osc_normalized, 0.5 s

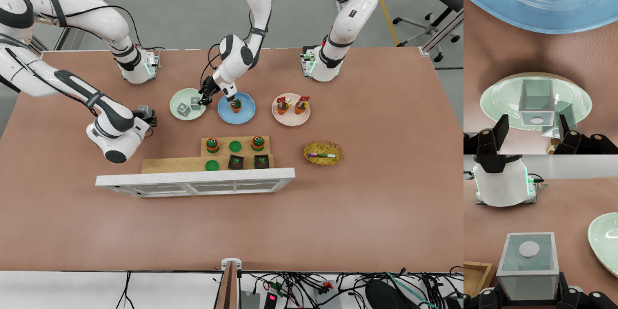R 304 -419 57, -82 -2 -57, -3 100 1, 61. L 212 -153 79, 1 -64 -77, 100 1 0, 64. Camera 823 26 935, -33 -2 -94, 0 100 -2

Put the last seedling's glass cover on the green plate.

[0.214, 0.295, 0.077, 0.003, 0.007, -0.573, -0.04, 0.000, 0.000, 0.000, 0.000, 0.000, 0.000, -0.45]
